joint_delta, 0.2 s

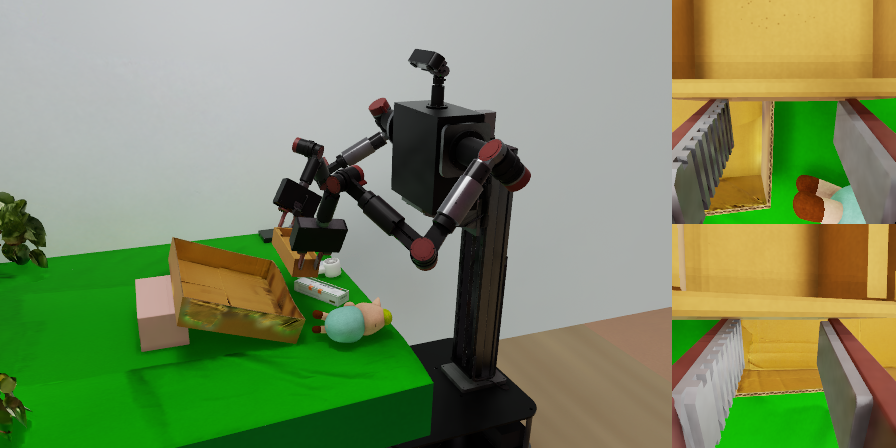R joints 146 -74 -128 -100 41 95 -44, 465 -137 199, 53 32 -79, 84 -3 55, 28. L joints -133 -80 137 -100 -47 95 34, 473 155 201, 14 -39 -91, -99 3 -16, 39. Camera 946 1677 905, -32 -88 -34, -94 34 0

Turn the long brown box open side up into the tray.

R537481468572442466486501 L461460508609533444555499
